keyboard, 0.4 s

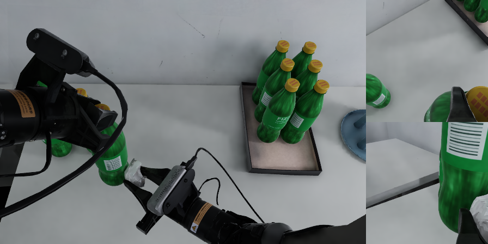R -63 541 237, -83 15 54, 55 -1 84, 27. L -102 366 260, 44 71 55, 80 -3 -60, 28. Camera 721, 4 83 56, 100 -5 0

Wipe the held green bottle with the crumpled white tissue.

R> f1 s1 x6 L> d1 r1 s1 j1 x28
